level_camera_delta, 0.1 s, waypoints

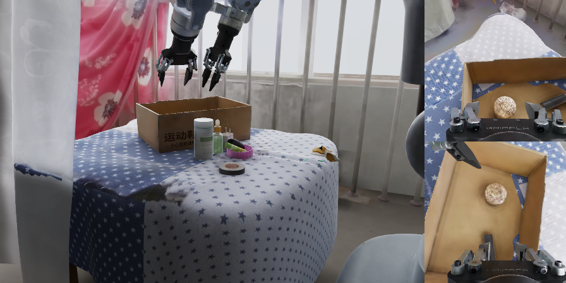R -15 140 1161, -35 94 -4, -60 -19 77, 37. L -110 120 1045, -24 79 57, 92 -1 39, 67. Camera 298, 0 27 96, 100 0 0

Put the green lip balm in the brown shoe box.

R515475482502505503501 L502500474499497500501
